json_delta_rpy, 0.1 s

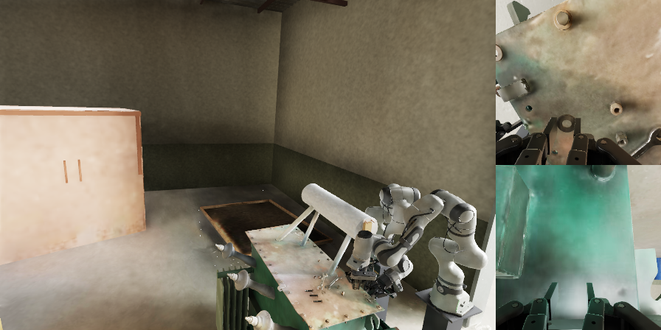R 385 61 -60, 93 9 -35, -10 100 0, 35. L 514 97 59, -3 -10 -99, 91 -42 1, 24. Camera 1491 1113 1097, -31 -92 -26, -95 32 0

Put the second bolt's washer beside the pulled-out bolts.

{"left": {"position": {"x": 23.1, "y": -6.6, "z": 0.6}, "grip": 0.00}}
